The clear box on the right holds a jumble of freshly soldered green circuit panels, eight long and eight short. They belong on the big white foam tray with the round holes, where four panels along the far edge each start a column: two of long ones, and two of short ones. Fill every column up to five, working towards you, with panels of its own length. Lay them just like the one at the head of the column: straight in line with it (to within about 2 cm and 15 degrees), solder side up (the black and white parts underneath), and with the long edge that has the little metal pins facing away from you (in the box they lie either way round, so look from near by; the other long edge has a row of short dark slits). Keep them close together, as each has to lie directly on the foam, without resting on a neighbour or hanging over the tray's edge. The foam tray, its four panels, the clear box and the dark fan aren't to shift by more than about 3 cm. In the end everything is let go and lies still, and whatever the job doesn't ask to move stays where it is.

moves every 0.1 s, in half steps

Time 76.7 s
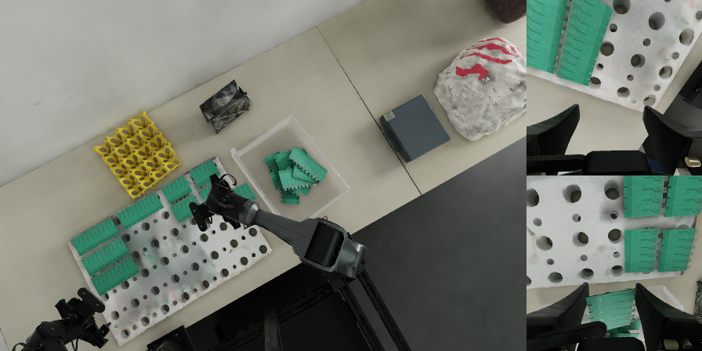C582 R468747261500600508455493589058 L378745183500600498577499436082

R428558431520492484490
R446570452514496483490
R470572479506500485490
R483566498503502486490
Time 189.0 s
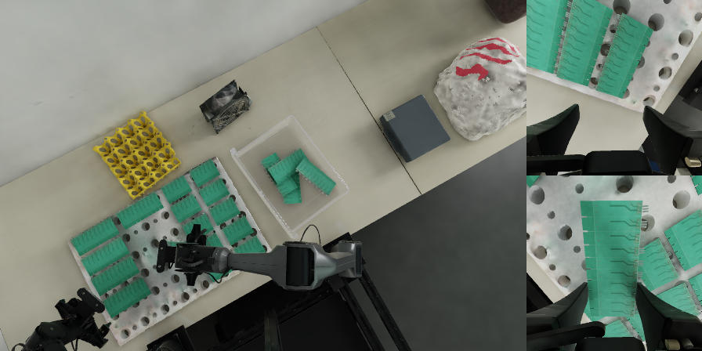C582 R445749223490599497500503600060 L378745183501600499577499437082

R459528395515398501490
R463538402512416500490
R466546413510434499490
R473556437506462497490
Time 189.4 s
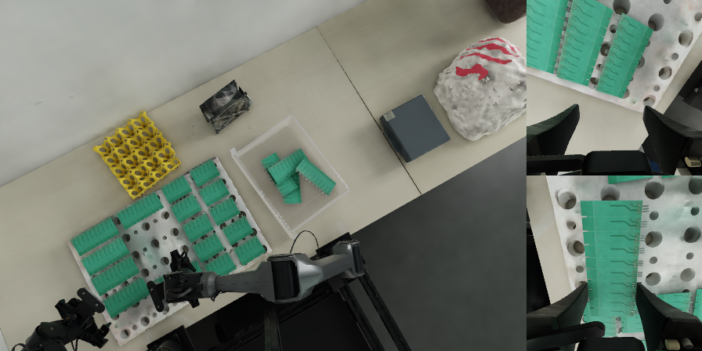C582 R439755208491600499457497590060 L378745183501600499577499437082

R480560457505482496490
R487548477502492496490
R493536487
R497520494
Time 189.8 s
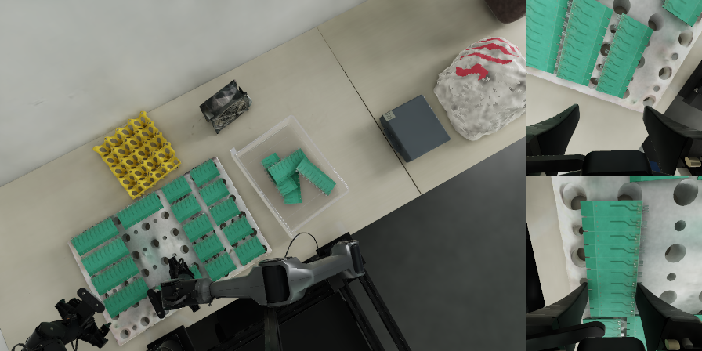C582 R438761204494600500453497588060 L378745183501600499577499437082

R494512494
R494510494
R494510494
R494510494
R494510494
R496508495
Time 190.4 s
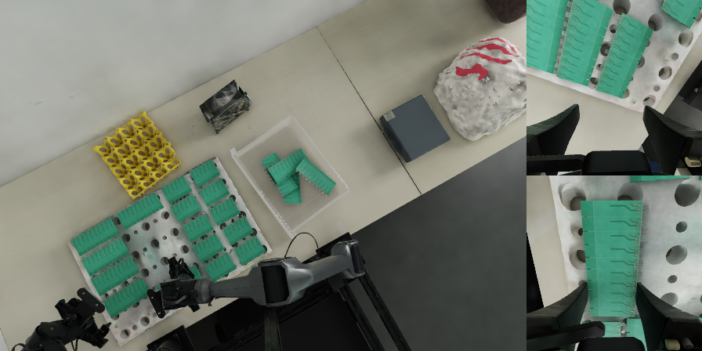C582 R438762204493600500452497588060 L378745183501600499577499437082

R497506496
hold
hold
hold
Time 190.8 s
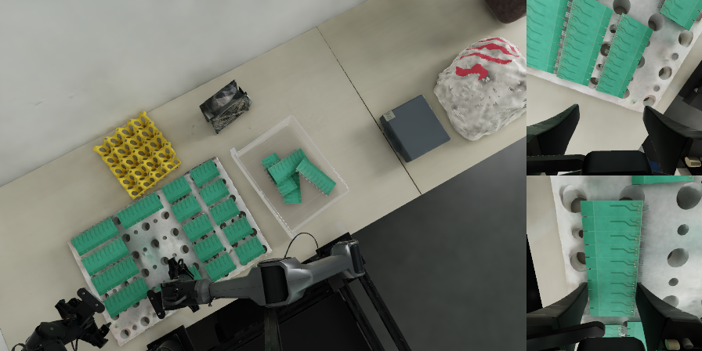C582 R437762204493600500452497588060 L378745183501600499577499437082

hold
R502506501
R503510499
R503510499
R504508500
R504506500500500496514
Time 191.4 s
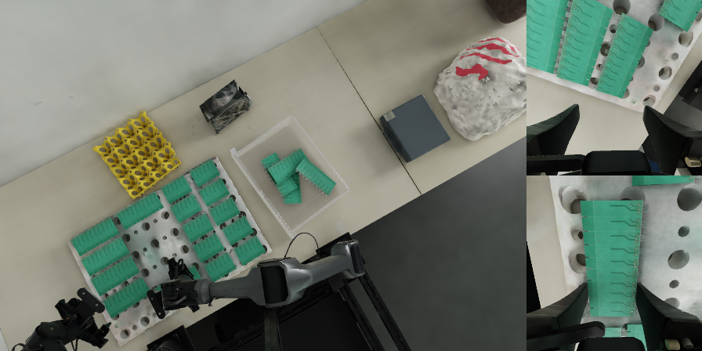C582 R437763203492600500452497587062 L378745183501600499577499437082

R504506502500500496510
R504504502499500497505
hold
hold
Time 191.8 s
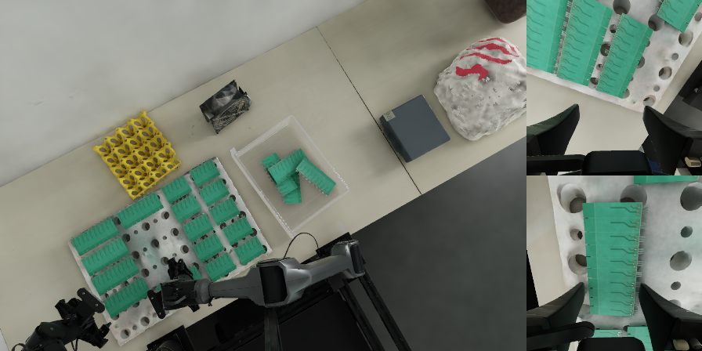C582 R437764203493600500451497587069 L378745183501600499577499437082

R504498502
R507484504
R508468507499502502500
R518456533499512502500 L508502511
R526450560499522502500 L514504519500504500500
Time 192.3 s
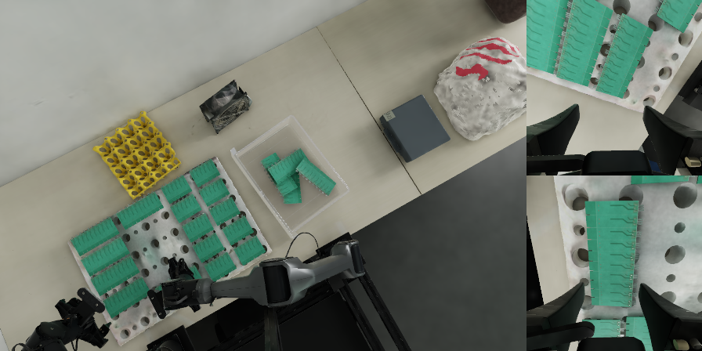C582 R439760205492600500452497588069 L378745184501600499577499436082

R533460598496550498500 L533510536499508502500
R535472622495574497500 L548514549501510503500
R540482631494590499500 L567520560503512504495
R542486631494596499500 L578520566503514506495
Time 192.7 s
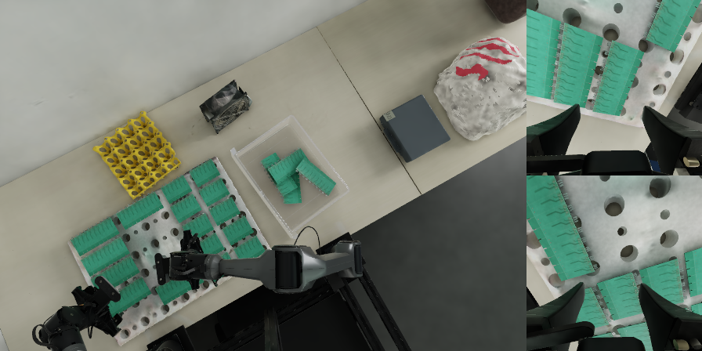C582 R445756225495600501489498599069 L388747192501600497572498431079

R547486626493598501505 L589520563503514506500
R549488623494600503505 L593520558504514505500
R555488619494600506506 L599520548504514505500
R558490614494602506500 L601520540507516504500
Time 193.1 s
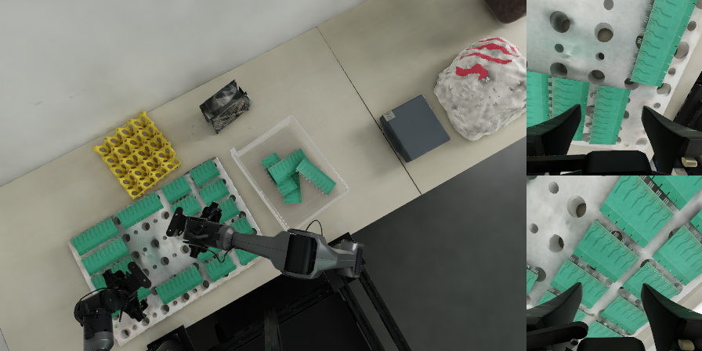C582 R455754245496600502543500590076 L404751200498600498564499423078

R566492609494604506500 L604520527507516504500
R570492605494604506500 L605518521508516502500
R578494598494606506500 L597518510508514502500
R580494594494606506500 L589516504509512500500
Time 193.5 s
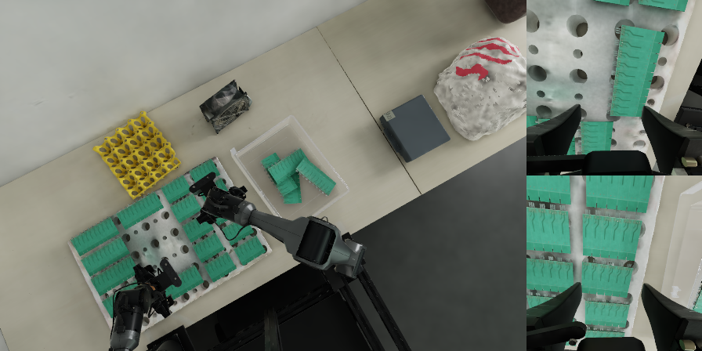C582 R467753262497600502586502551077 L421754202497600500556502417078

R586496588496606507500 L573512499507510499500
R591498584496606507500 L561510497507508499500
R595500575496606507500 L544506499504506500500
R600502571496606507500 L532504499504504500500
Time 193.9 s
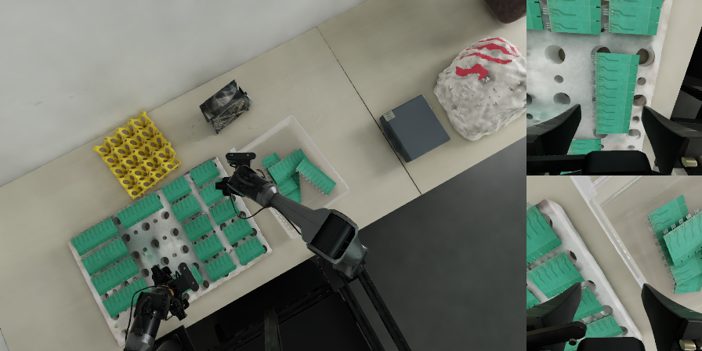C582 R483753276497600503600503494077 L431756201497600502551503414078

R604504564496606507500 L517502502
R606506561499606506500 L508502502
R604510552499598506500 L504500505
R598512547499590506500 L503500504
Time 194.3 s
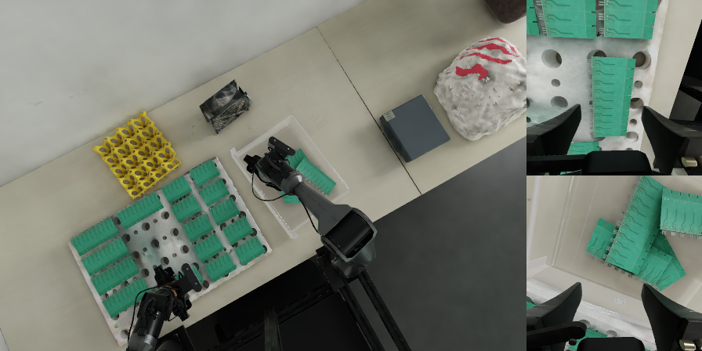C582 R501755285497600503580505441077 L432757201496600502551504414078

R582514538499572506500 L502498505
R569516531500558504500 L502498505
R548516524500538504500 L503498504
R534514521501524503500
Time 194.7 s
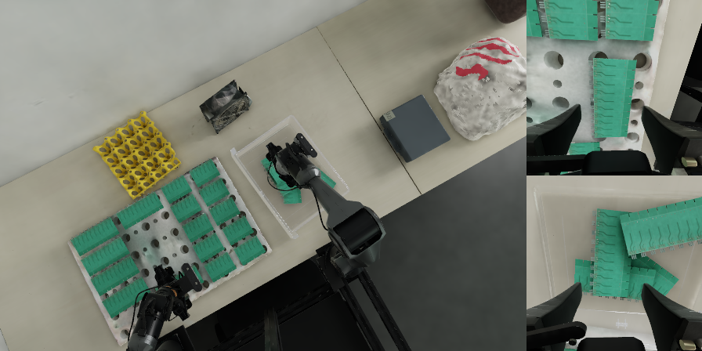C582 R512757291497600504560505420077 L432756201496600503551505414078

R518510512503514504500
R509508505501508503500
R504506500
R503504499
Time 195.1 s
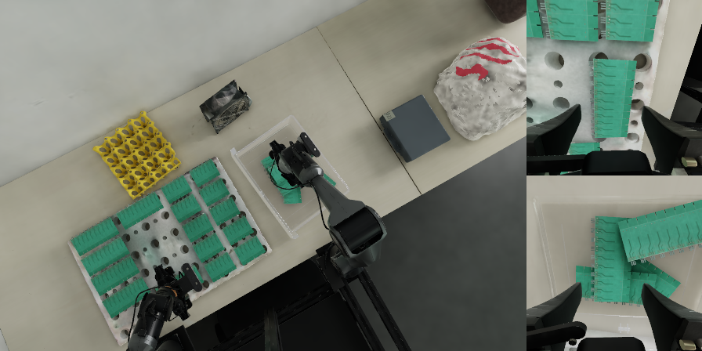C582 R513758292496600505558506419077 L432756201496600504551505414078

R503504499
R503504499
R502502501
hold
hold
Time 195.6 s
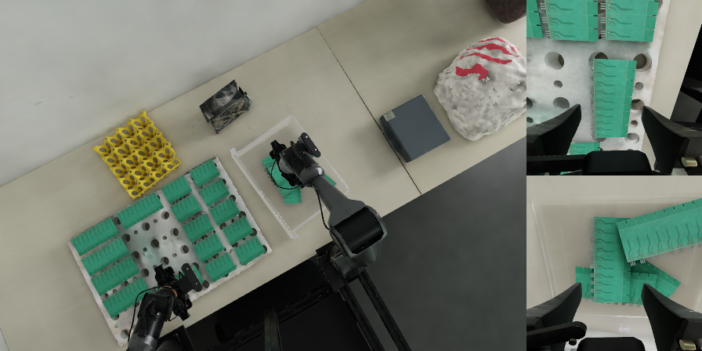C582 R513758292496600505556506418077 L432756201496600504551505414078

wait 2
R500512500 L498510499
R501522503497498501500 L499520497
R499536502 L498530499
R497544501496498500500 L498538499500502500500
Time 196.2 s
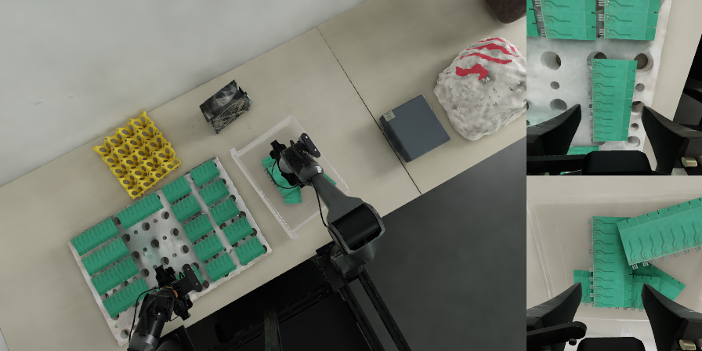C582 R513761292495600504556506417077 L432758201497600505551506414078

R494540499 L497536501
R494534499 L499532502
R494524499 L499524502
R495518497 L497518501
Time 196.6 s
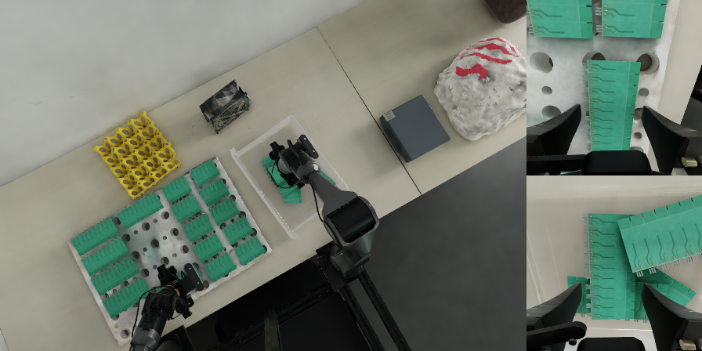C582 R513767292495600503555505417077 L432763201497600505550506414078

R496510495 L498512499
R496506495 L499508497
R496504495 L499506497
R497504496 L497506496
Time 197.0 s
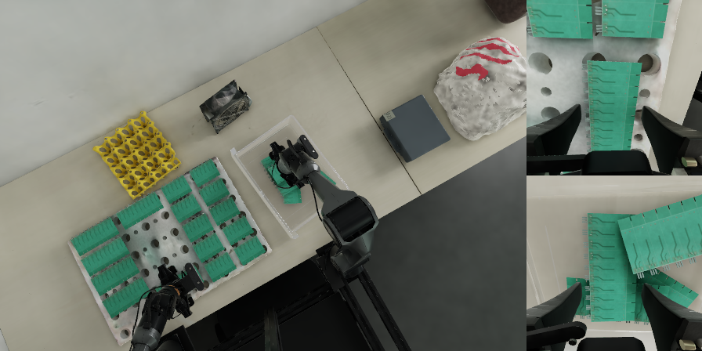C582 R513767293495600503555506417077 L432764201497600506550506414078

R497504496 L497506496
R497504496 L498504499
R496502498
hold
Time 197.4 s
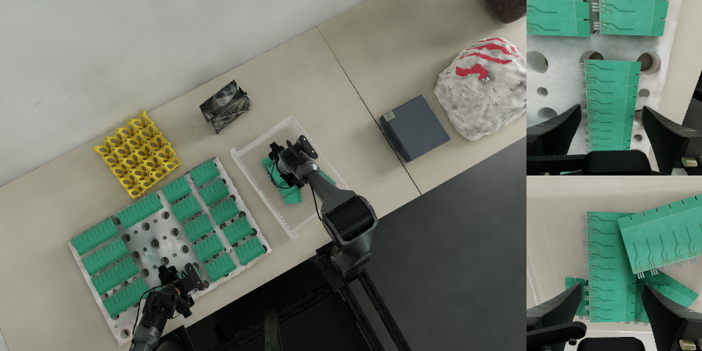C582 R513768292496600503556505417077 L432764201497600504550505414078

hold
hold
hold
R500500500500500500474 L499500502500500500473
R500500500500500500474 L500500500500500500473
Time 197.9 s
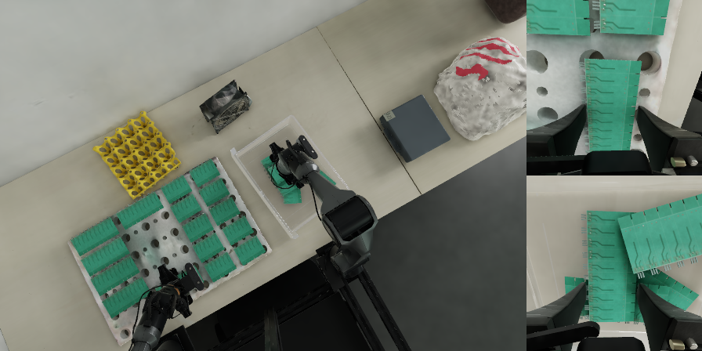C582 R513768292496600503556505417062 L432765201497600504550505414062

R500500500500500500486 L502500501500500500487
R500498500500500500492 L502498501500500500492
R500500500500500500492 L502498501500500500492
R500500500500500500492 L500500500500500500492
R494496503 L500488500
R487494507 L500478500500500500460
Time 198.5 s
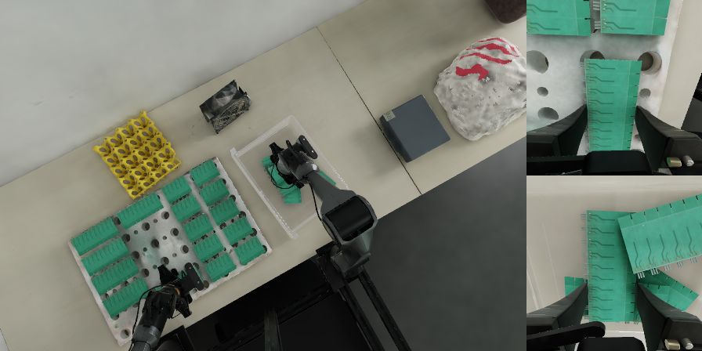C582 R512768292496600503556505418060 L432764201497600504550505414060

R476490514500498500490 L489456494
R468488521500496500490 L477438487
R465482522500494500490 L446448475
R463476521500492500490 L424466465
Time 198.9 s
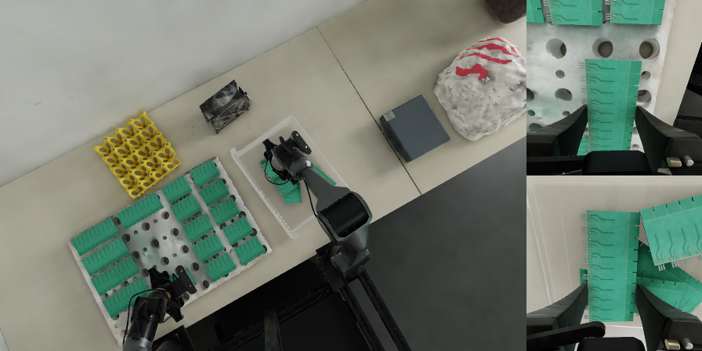C582 R507766295495600503559506419060 L426756200496600505550507414059

R468464512500488500490 L416484454
R472452505498484499490 L422496443498500499490
R480438496498482499490 L430504436
R484424491500480500490 L438506434
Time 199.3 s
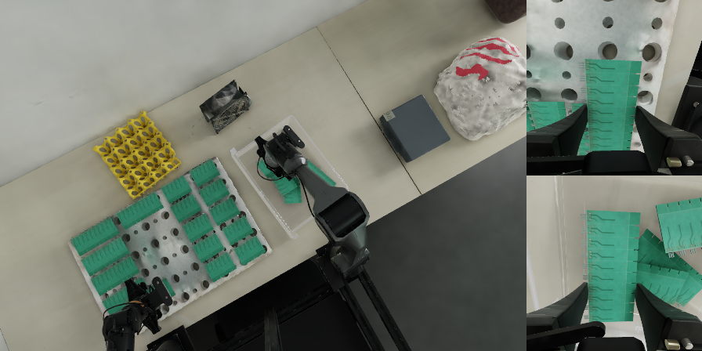C582 R503760296495600501566504425060 L411755192495600505551507414059

R468416471504462497490 L449508431
R451414452510442494490 L454510429499500497490
R429436438509418496490 L467514436
R418458437511404497490 L476516444
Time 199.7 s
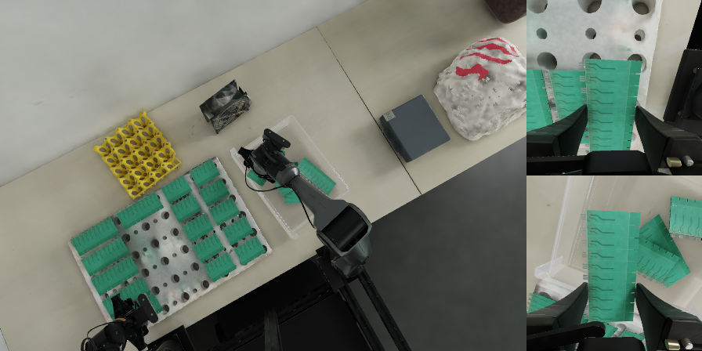C582 R495750289496600502584504445060 L403757182496600503551505414059

R412474436509398500490 L485526465
R411480433508396502490 L488536480
R413484429506394501490 L494530494
R414490423505394503490 L498522499
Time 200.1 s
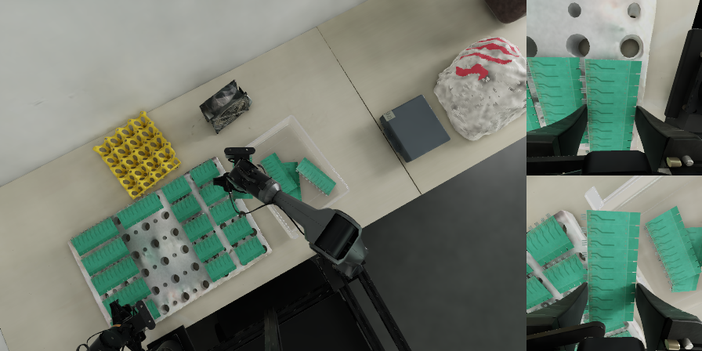C582 R478747275493600502599506510060 L400762177496600504549506413059

R444494449504430502490 L504514500
R472494476502466501490 L504508500
R492494498500492500490 L507506499
R499492506 L507504499
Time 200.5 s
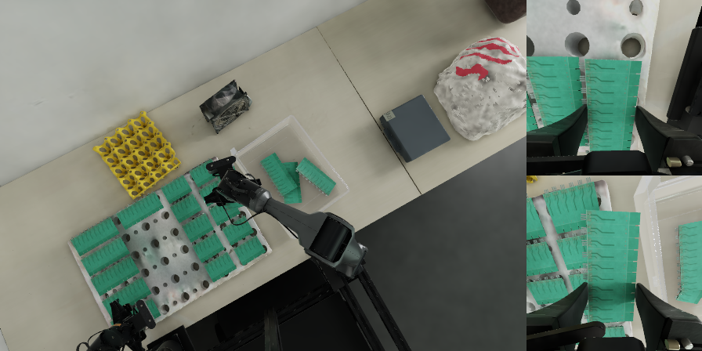C582 R473748269493600500594507533060 L400762177496600504549506413059

R499492506 L507504499
R499492506 L507504499
R500494504 L505502498
R500496504 L504502497
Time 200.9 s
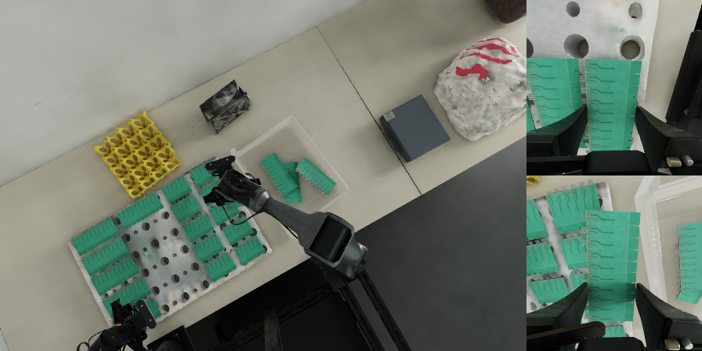C582 R472747269492600501594507533060 L401763177497600504550505414059

R503498504
hold
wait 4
L499502502
L499504502498498499490
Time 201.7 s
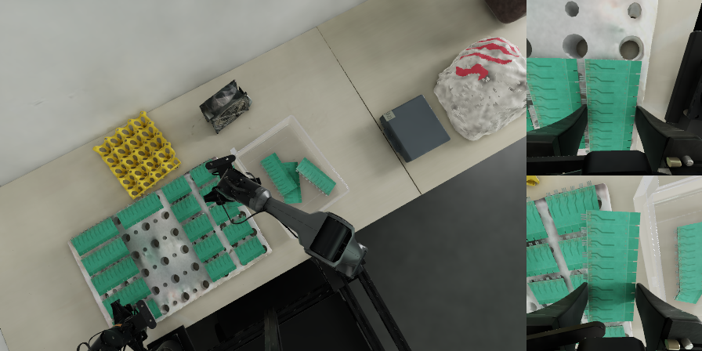C582 R472747270492600501594507533060 L401763177497600504551505414059

hold
hold
hold
hold
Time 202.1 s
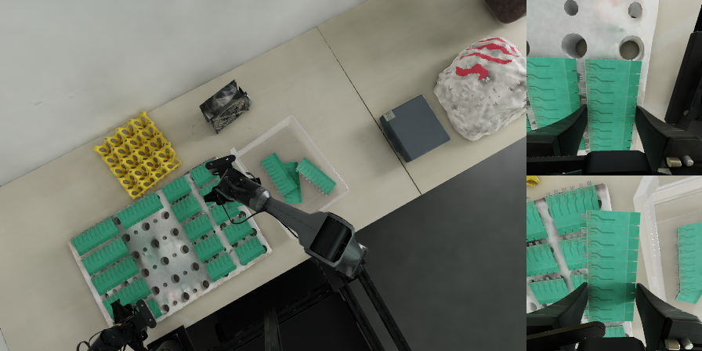C582 R472747270492600501594507533060 L401763177498600504551504414059

L499498502499500502514
L499498502499500502507
hold
hold
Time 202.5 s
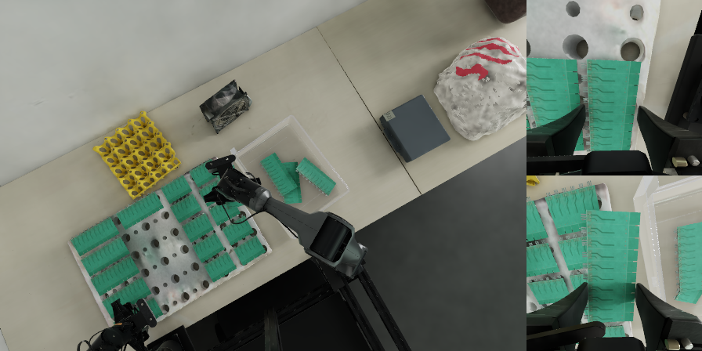C582 R472747270492600501594507533060 L401764177498600504552504415066

hold
hold
hold
R490500490502488501490 L497490501
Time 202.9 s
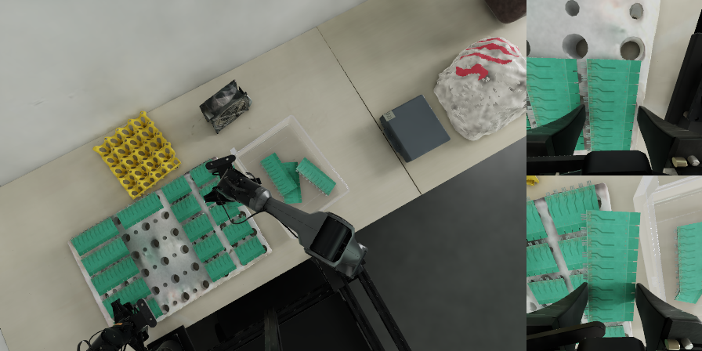C582 R472747270493600501594507533060 L401763177497600503552504415066

R480500478501476503490 L497480501
R462500456503452504490 L489460503500498500500
R446500436503434504490 L485446503499496497500
R431500414502416505490 L459438512496482495500
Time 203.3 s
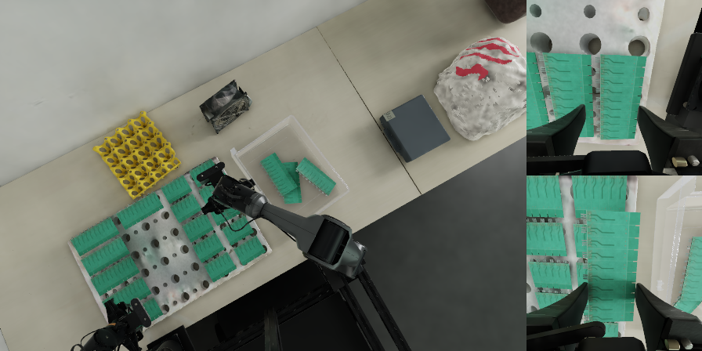C582 R468747264492600500582507557060 L398757179497600504553505416066

R422502400502404508490 L436436517494470494500
R423504387502398508490 L426444519494462494508
R426504382502396508490 L426456514493462492508
R431504377502398508490 L438468505493466492513
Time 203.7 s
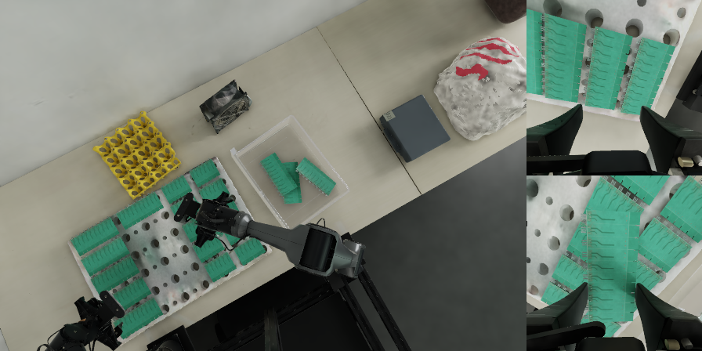C582 R457747246489599495538509592060 L385748183497600502568503427076

R437506374503398511490 L449476502493472492509
R443508371503400511490 L465484497495478493500
R445510367503402511490 L477490496496484495500
R448516362501408510490 L489496494497490496500
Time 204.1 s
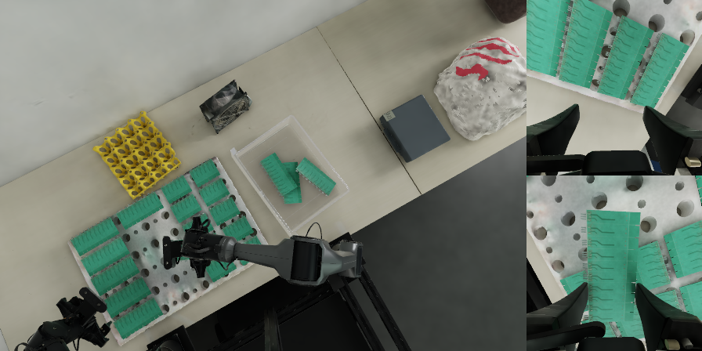C582 R448749226488599490482507598060 L378745184499600500576501435082

R452520359500412512490 L498500495497494496500
R448538378500440509490 L501502494
R445550397499464506490 L504502493
R451556427498486504490 L504500493
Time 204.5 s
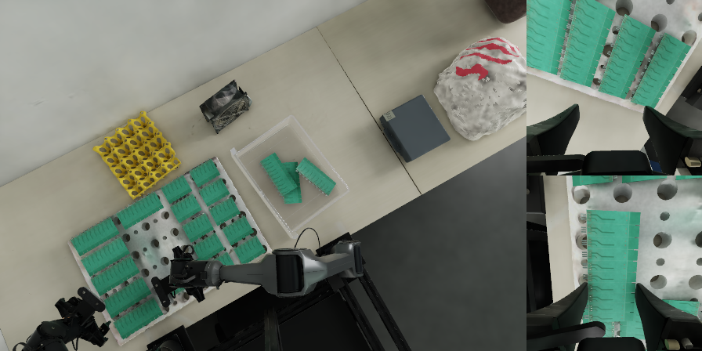C582 R441755208490599487450506586060 L377745184499600499577500436082

R458554447498496504490 L504500493
R473538467 L503500495
R480524478
R484510484
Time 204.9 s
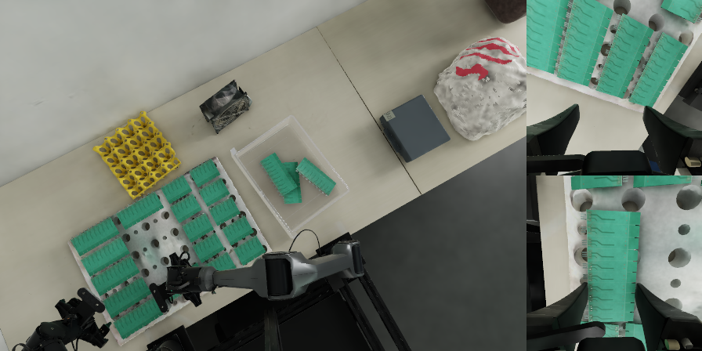C582 R438762205490599487449506586060 L378745184500600499578499437082

R487504486
R489502487
R489500487
R489500487
R489500487
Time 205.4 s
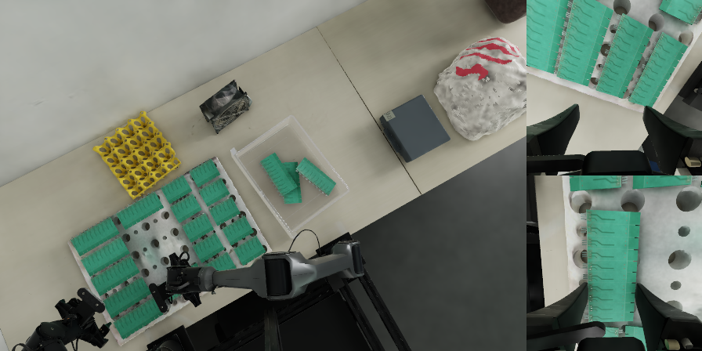C582 R438762204489598486449506586060 L378745184500600499578499437082

R492500489
R495500493
R497500496
hold
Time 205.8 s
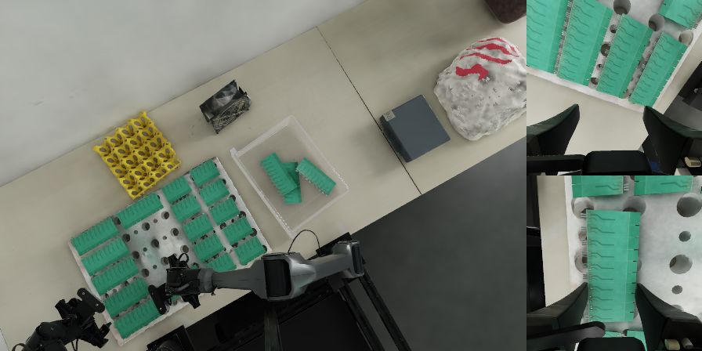C582 R437762203488598486449506586060 L378745184500600499578499437082

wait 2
R500504500
R500508500
R501508498
R503506499
R504504500499498497514
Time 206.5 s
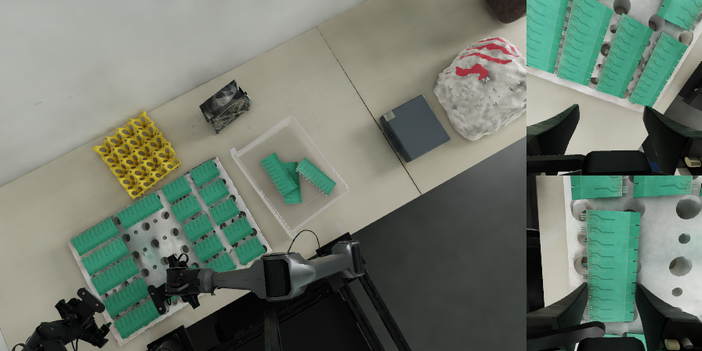C582 R436763203487598486449506586060 L378745184500600499578499437082

R504504500499498497510
R504504500501498498505
R505502503
R504502502
R504502502
R506488506
R508472507
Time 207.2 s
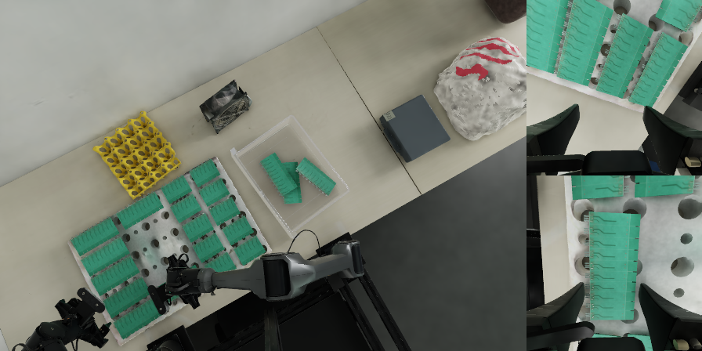C582 R436763203488598485449507586069 L378745183500600499578499437082

R518458533501504498500 L509504509500504500500
R527442558500510500500 L519506520
R533446598500526500500 L539512537501510498500
R536460629500540500500 L556518551499512497500
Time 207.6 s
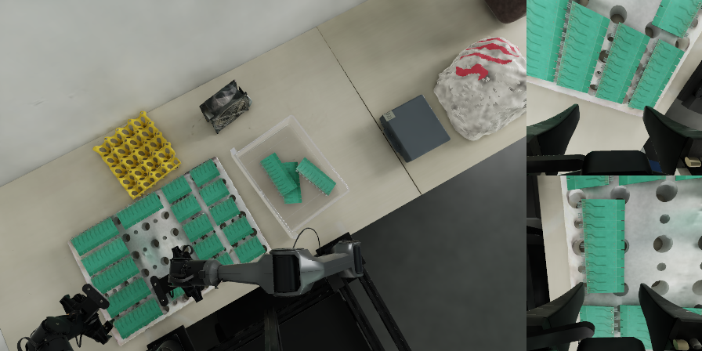C582 R440756209488598486452507588069 L380745186501600498576498435082

R543472642501548498500 L579524560499516497495
R547476642500554500500 L596528566501516498495
R552478638499556502505 L607530559502518496500
R556478636501556503505 L612528553502518496500
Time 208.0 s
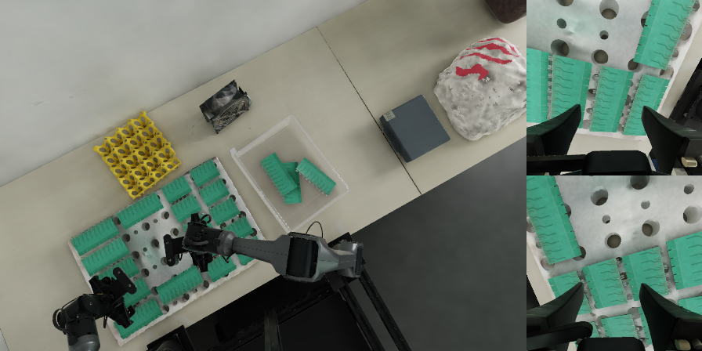C582 R448753231487599489479508597071 L395749195502600495567495426078

R565480631501556503506 L616526539502518496500
R572482626501558503500 L618526531502516496500
R580484620501560503500 L611524518501514498500
R587484616501560503500 L603520509501512498500
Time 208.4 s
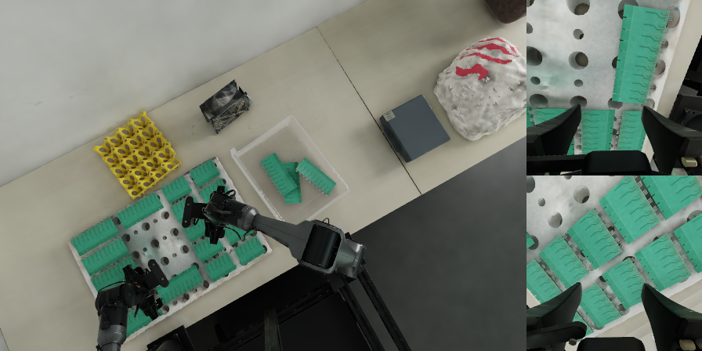C582 R462751253484599493515509598077 L415754200503600493556492418078

R595488609502560501500 L586518502501510498500
R601490603502562501500 L573514497504508497500
R607496596502562501500 L553510495504504497500
R613498589504562502500 L539508496504502497500
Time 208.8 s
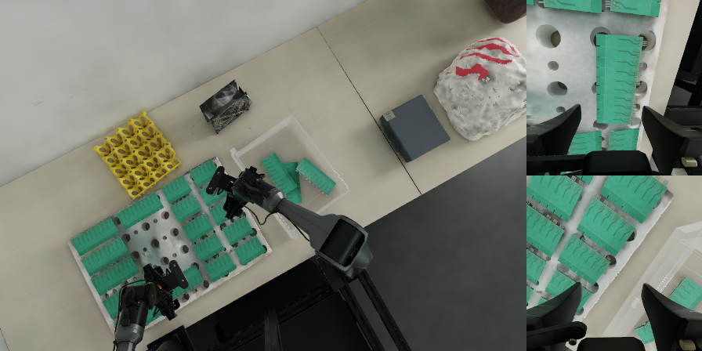C582 R479750269484599498547510588077 L425756199502600491551491414078

R618506581504562502500 L523502499
R622510574503562504500 L515500501
R617518562503558504500 L510500503
R608524553503554504500 L508500502
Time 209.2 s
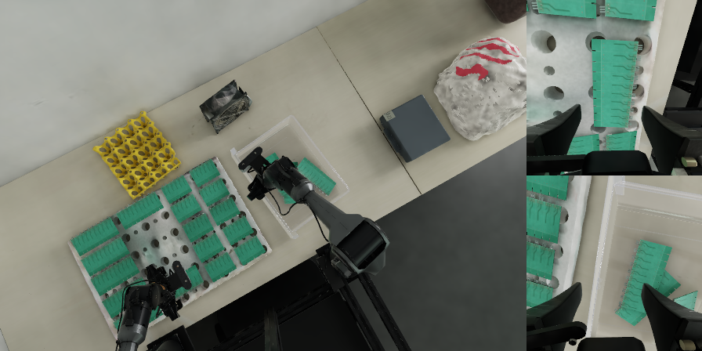C582 R499753280484599504573509568077 L427757199502600491551491414078

R587530541504542502500 L508500502
R569534533504532502500 L508500502
R544530524504520502500 L506500501
R529526518503514504500
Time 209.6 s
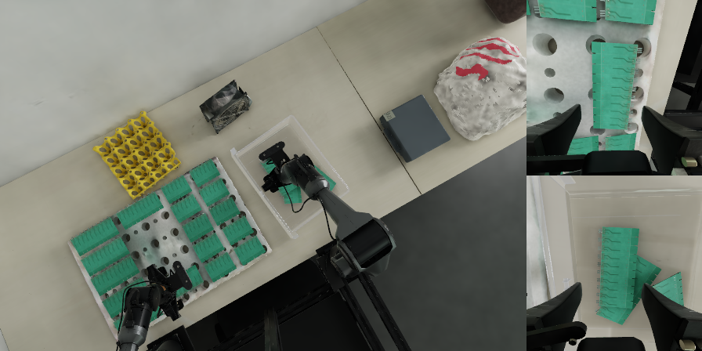C582 R509758285485599507583509555077 L428757199503600493551492414078

R514516512501508503500
R508510507
R505506503
R505506503
R505506503
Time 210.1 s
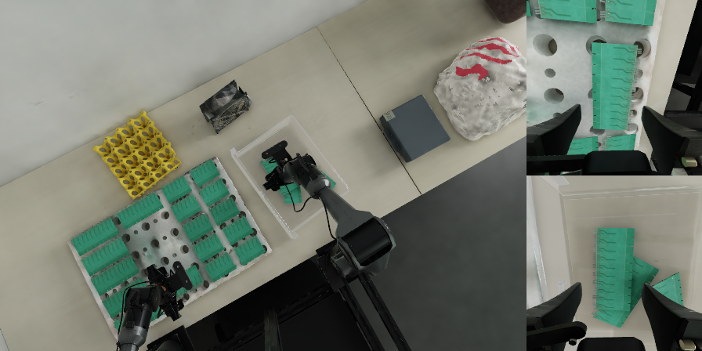C582 R510759285484598508584509553077 L428757199503600493551493415078

R505506503
R504504502
hold
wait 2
R495506504501498494500 L499516502
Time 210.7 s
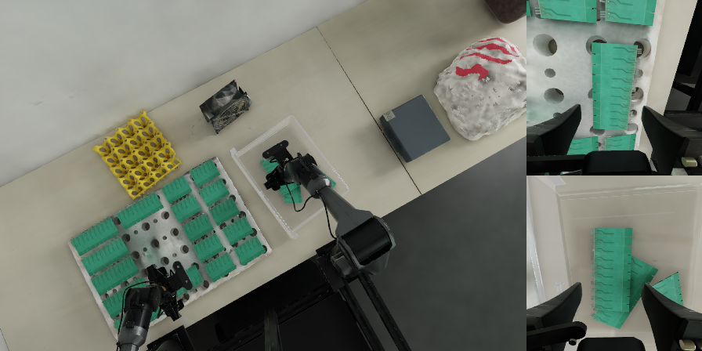C582 R511760286484598508585509552077 L428757199503600493551493415078

R491514509500498488500 L499530502500502500500
R486526517502498483500 L500540500
R481534522504498480500 L501544498
R484536516504498484500 L502534496
